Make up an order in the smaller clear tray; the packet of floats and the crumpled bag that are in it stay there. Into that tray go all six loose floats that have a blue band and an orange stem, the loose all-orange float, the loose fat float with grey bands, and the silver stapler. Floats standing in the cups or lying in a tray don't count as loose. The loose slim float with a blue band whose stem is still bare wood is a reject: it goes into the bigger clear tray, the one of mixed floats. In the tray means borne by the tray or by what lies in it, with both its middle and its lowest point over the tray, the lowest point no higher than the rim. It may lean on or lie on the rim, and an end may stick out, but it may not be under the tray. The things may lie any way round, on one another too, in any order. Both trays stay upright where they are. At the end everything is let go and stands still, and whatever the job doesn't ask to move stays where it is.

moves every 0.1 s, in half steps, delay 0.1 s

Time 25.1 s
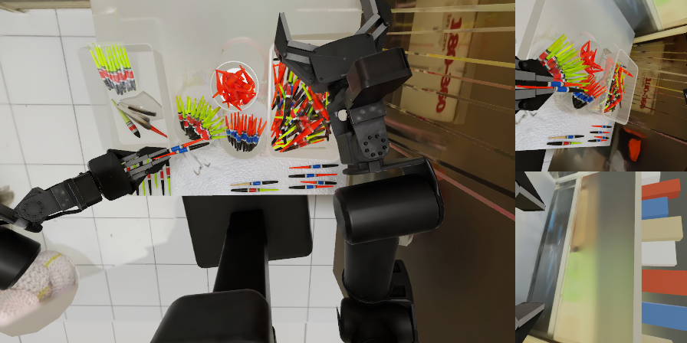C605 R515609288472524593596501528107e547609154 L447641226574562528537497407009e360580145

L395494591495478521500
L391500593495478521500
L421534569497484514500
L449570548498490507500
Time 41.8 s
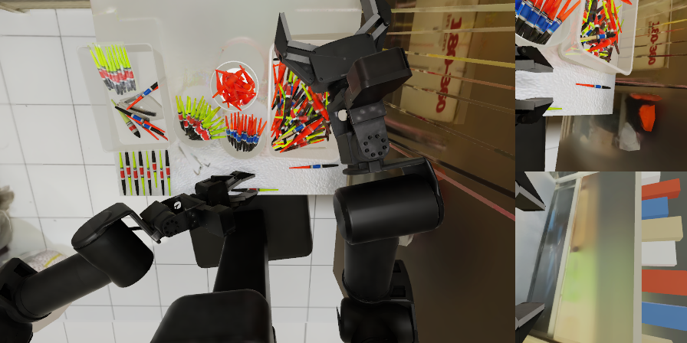C605 R515609288472524593596501528107e547609154 L496661203575564513517501401034e384603154

L611522513
L583514517
L557512509
L524510506
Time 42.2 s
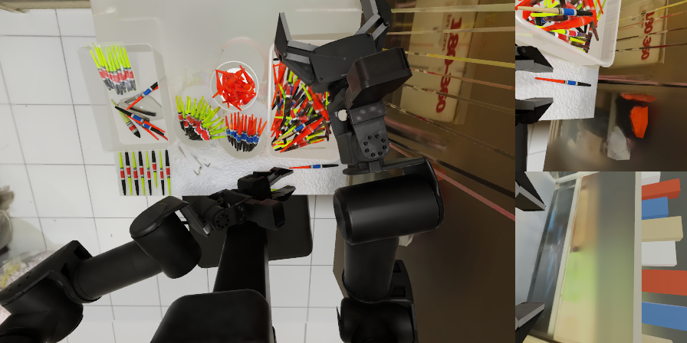C605 R515609288472524593596501528107e547609154 L517664205576564513517500401034e401611159

L505506502
L496506501
L496504501
L496504501
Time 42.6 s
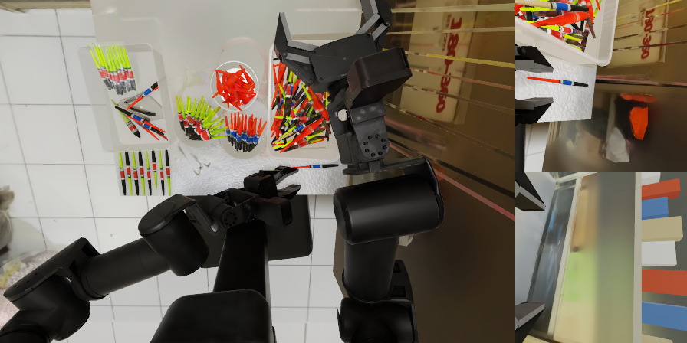C605 R515609288472524593596501528107e547609154 L519665205576564513517500401034e404611160

L496502501
L498502501
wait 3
L515510507500500500493
L532520512500500500493
L546532515499500498487
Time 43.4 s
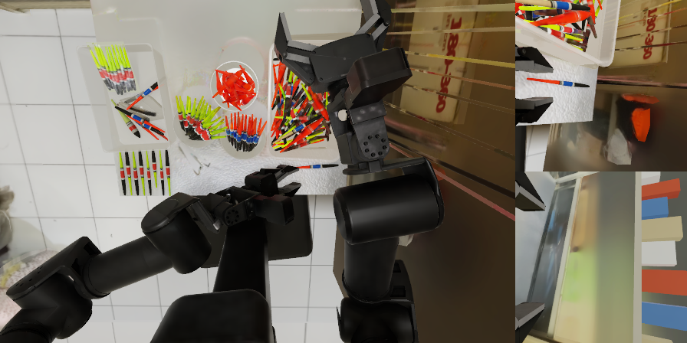C605 R515609288472524593596501528107e547609154 L520666206575565513517500401031e406612160

L546544515500500500490
L526542508500500500494
L509532501
L500518500
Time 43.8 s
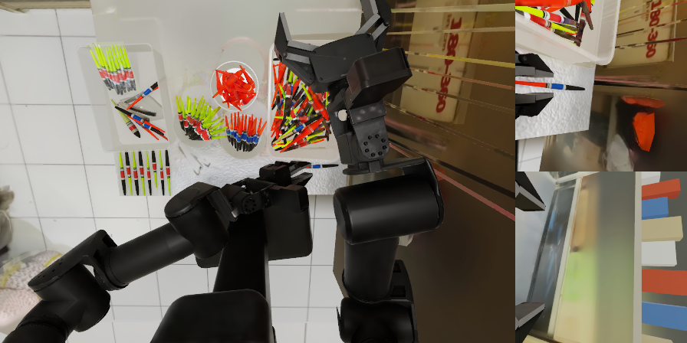C605 R515609288472524593596501528107e547609154 L527674208576564514517500401021e414613163

hold
L502500499500500500480
L502500499500500500480
L502500499498500501490
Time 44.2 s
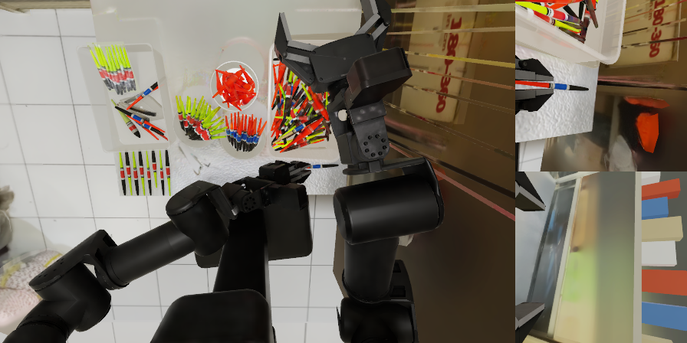C605 R515609288472524593596501528107e547609154 L527675208576564514517501401007e414613163

Le497498510
Le495498508
hold
hold
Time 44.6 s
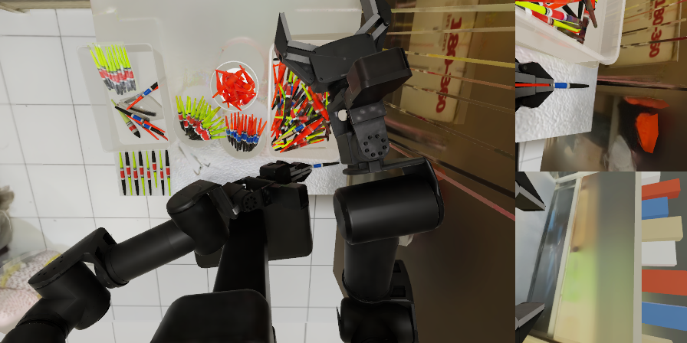C605 R515609288472524593596501528107e547609154 L527675208575564513517500401004e414613164

hold
L492480496
L486458497
L445446490
L405446484
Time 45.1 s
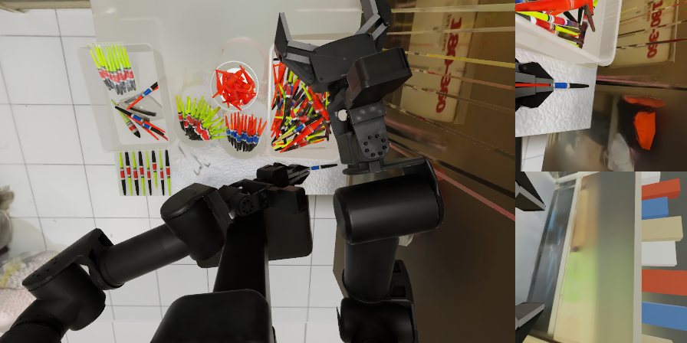C605 R515609288472524593596501528107e547609154 L524670208575565513517500401004e409612163

L380450486
L383442494
L384442521503510501498
L388442543502520506498
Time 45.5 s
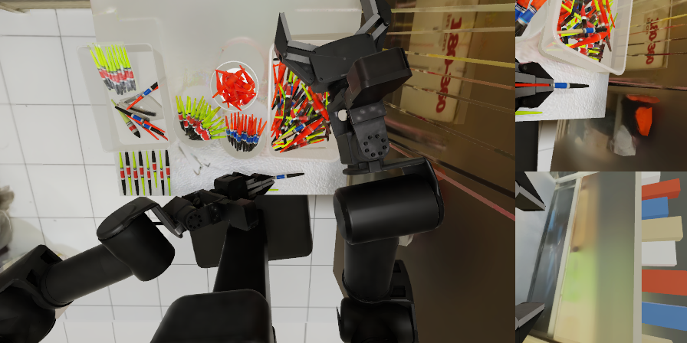C605 R515609288472524593596501528107e547609154 L500660205575565511515499401004e388605159

L392438571505522507498
L395440579506524504498
L394448583506524506498
L388460585505522509498
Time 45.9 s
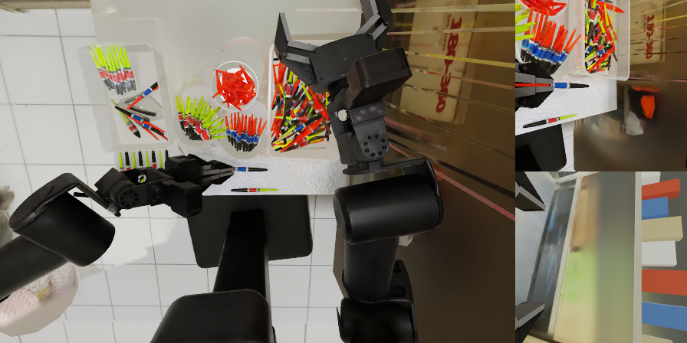C605 R515609288472524593596501528107e547609154 L478649216574568497496500400004e372593167

L388472585505524507498
L385484587505524507498
L382494585503522509498
L384498585503522509498
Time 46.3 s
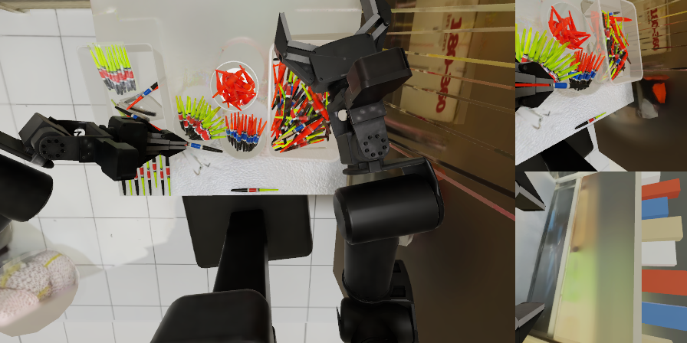C605 R515609288472524593596501528107e547609154 L455644231568571484477500403004e365584175

L385498587505524507498
L386496586505524507498
L400522577503520508498
L418548566502518506498e557516569
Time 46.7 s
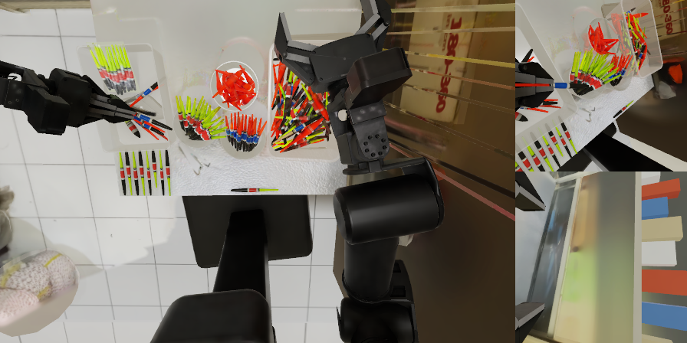C605 R515609288472524593596501528107e547609154 L431645246560575473458500409004e368582185

L455580535501508502498
L488596519
L501582502
L503556501
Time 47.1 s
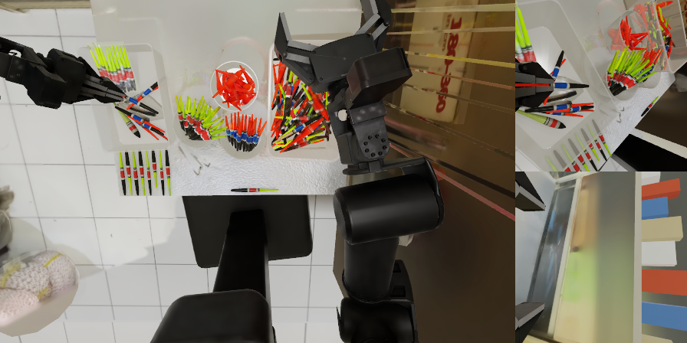C605 R515609288472524593596501528107e547609154 L423661252557577470453500412004e380586196

L500526506500500500514
L501508504500500500513
L501500504500500500510
hold
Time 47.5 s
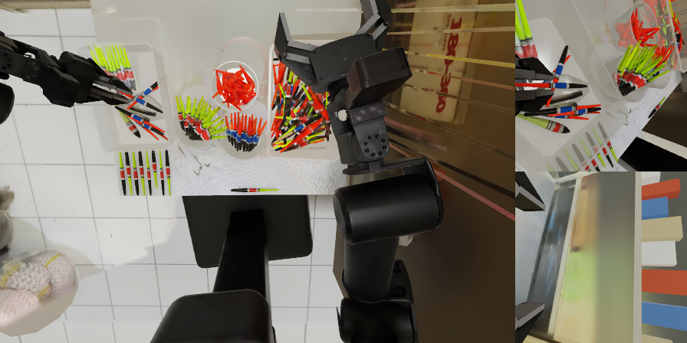C605 R515609288472524593596501528107e547609154 L422667252557576469453500412014e385588199

L503498503
L503496503
L503498503
hold
hold
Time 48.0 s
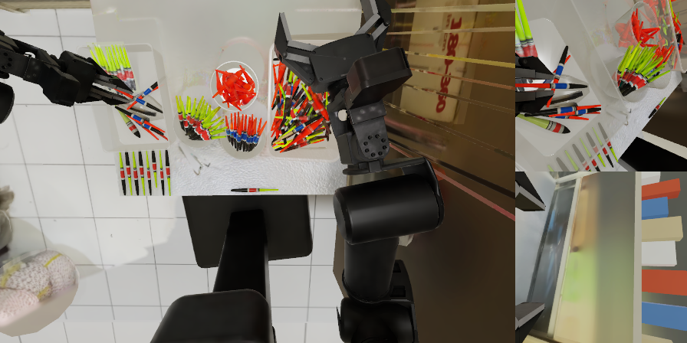C605 R515609288472524593596501528107e547609154 L423667253557577469453500412015e385588199

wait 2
L500480500
L500460500
L491430499503496503514
L486410497504492505514
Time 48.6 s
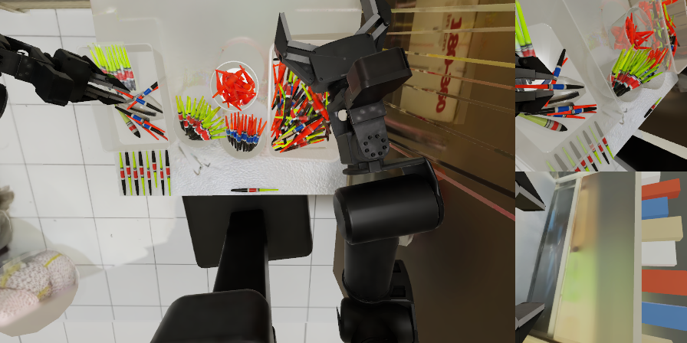C605 R515609288472524593596501528107e547609154 L422659253556577470454499411020e378585194

L470416494507478514540
L462434490510464522540
L467454484507472519540
L478468487505482513540
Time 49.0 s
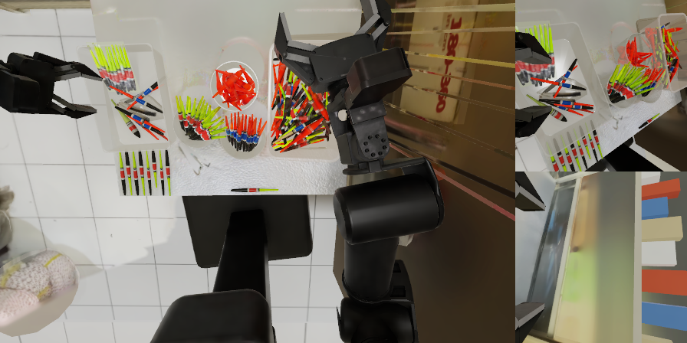C605 R515609288472524593596501528107e547609154 L416645253552584484472500404062e364578183

L490486495503490508539
L495496498501498502526
L499500498500500500511
hold
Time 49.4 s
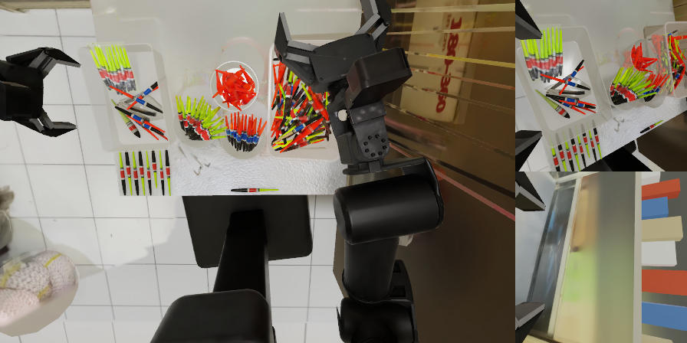C605 R515609288472524593596501528107e547609154 L414643251549586489477500403106e360575179

hold
hold
hold
hold
